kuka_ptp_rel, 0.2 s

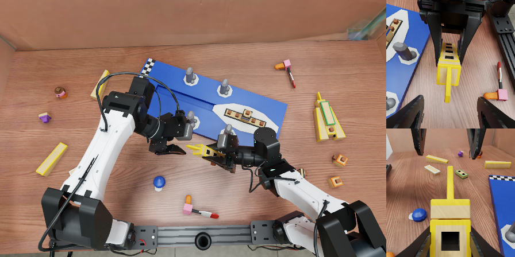R joints 20 77 22 29 -55 -21, 236 -17 161, 21 94 -26, 98 -22 0, 32. L joints -14 94 80 -75 47 82, 250 54 219, -18 -70 -69, -98 17 9, 54. Camera 32 32 909, 36 -1 -93, -4 -100 0

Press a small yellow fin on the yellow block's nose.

R: PTP_REL {A1 -2.09, A2 3.16, A3 -3.18, A4 8.61, A5 -2.27, A6 9.12}
R: GRIP(17.6)
L: PTP_REL {A1 2.07, A2 0.08, A3 -1.06, A4 -0.53, A5 4.96, A6 -3.86}
L: GRIP(51.2)
